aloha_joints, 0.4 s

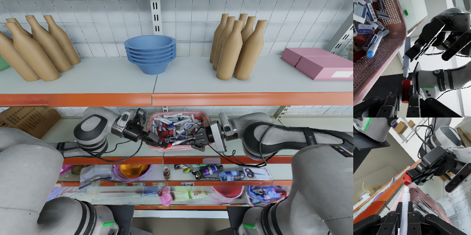R joints 90 -82 -122 -164 -48 164 -124, 301 -23 136, -4 94 -35, 67 28 69, 13. L joints -84 -81 115 -160 30 141 17, 272 60 143, -26 -91 -32, -31 -23 92, 15. Camera -29 2 622, 70 1 -71, 1 -100 -1
[-1.459, -1.416, 2.005, -2.797, 0.519, 2.458, 0.297, 0.16, 1.577, -1.432, -2.132, -2.862, -0.842, 2.867, -2.162, 0.15]

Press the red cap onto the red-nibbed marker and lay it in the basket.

[-1.462, -1.415, 2.004, -2.796, 0.519, 2.459, 0.297, 0.00, 1.651, -1.418, -2.141, -2.875, -0.872, 2.948, -2.117, 0.00]
